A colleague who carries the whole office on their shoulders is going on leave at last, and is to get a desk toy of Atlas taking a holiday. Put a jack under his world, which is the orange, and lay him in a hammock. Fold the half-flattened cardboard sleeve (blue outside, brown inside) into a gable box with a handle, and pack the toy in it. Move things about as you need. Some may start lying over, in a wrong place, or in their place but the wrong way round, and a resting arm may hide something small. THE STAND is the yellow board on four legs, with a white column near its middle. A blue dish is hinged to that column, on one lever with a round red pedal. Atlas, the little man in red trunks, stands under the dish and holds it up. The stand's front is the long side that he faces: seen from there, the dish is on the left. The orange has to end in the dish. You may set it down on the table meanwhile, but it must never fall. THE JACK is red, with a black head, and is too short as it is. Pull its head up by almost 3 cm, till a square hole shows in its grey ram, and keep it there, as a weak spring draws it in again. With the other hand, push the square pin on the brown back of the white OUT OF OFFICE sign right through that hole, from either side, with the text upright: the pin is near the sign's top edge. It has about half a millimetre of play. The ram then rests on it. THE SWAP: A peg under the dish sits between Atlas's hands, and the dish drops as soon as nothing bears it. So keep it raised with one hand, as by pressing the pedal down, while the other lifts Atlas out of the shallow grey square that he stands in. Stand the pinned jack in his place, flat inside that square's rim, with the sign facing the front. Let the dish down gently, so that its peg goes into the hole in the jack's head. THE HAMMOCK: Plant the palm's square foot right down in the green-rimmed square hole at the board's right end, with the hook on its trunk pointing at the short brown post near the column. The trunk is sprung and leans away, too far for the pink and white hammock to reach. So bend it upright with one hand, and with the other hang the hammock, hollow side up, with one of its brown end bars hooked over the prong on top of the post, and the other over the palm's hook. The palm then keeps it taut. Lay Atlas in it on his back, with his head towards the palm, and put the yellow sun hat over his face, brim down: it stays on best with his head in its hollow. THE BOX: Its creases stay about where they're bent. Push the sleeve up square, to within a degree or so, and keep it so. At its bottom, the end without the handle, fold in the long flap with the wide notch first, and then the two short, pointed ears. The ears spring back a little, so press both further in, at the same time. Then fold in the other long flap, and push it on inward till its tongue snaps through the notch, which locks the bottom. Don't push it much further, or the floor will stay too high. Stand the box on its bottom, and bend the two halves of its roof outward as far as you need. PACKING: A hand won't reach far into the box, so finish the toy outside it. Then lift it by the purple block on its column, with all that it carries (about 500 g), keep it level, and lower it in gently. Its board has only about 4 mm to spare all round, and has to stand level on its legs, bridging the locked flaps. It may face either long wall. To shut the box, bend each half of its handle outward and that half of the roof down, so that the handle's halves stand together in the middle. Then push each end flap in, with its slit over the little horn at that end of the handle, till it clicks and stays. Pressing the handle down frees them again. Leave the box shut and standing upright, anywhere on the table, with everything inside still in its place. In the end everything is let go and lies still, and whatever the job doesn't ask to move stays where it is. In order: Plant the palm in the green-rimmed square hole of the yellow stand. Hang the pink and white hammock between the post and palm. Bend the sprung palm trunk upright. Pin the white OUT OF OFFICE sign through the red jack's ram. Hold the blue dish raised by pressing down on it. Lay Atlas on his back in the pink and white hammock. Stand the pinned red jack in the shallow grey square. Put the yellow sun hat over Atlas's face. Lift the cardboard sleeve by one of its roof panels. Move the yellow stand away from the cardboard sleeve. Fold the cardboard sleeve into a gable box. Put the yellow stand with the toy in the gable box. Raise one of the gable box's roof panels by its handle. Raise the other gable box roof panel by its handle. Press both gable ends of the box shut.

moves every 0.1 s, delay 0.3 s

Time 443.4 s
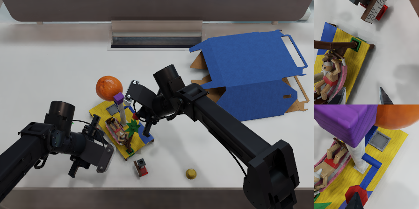C558 R481688359437575520529499596000 L461694331551583523461546420038

R502503501 L511498492493492482500
R502503501 L511497493493492482500
R502502500 L510497493492492482500
R502502500 L510497493492491481500
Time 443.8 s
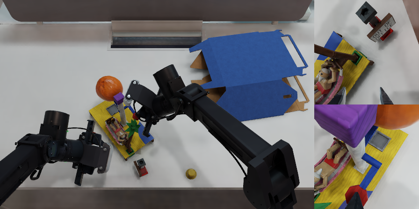C558 R481688359437575520529499596000 L464695328567571523484544411038

R502503501 L510497492493491481500
R502503500 L510496493493492482500
R502502500 L510496494494492482500
R502502501 L510496494494492482500
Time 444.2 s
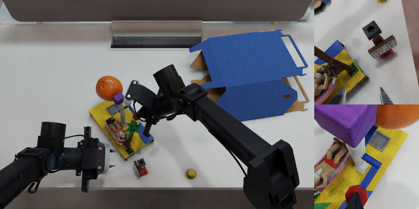C558 R481688359437575520529499596000 L467696325578557525504536407038

R502503500 L509496493493491482500
R502503500 L509495494493492481500
R502502501 L510496494493492481500
R502502501 L510495494494492482500
